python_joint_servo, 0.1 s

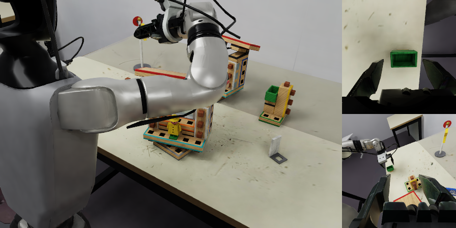R joints -91 -53 39 11 82 56 40, 311 18 278, 8 92 -39, 93 -21 -30, 50. L joints -30 93 -42 22 -20 -20 -70, 211 314 59, 1 -27 -96, -100 -1 -1, 69. Camera -253 -467 541, 67 49 -55, 59 -81 0
right.servo_j([-1.583, -0.925, 0.675, 0.183, 1.437, 0.982, 0.700])
right.gripper.move(0.050)
left.servo_j([-0.531, 1.624, -0.732, 0.390, -0.357, -0.354, -1.229])
left.gripper.move(0.069)

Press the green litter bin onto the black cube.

left.servo_j([-0.524, 1.629, -0.733, 0.402, -0.349, -0.353, -1.230])
left.gripper.move(0.070)
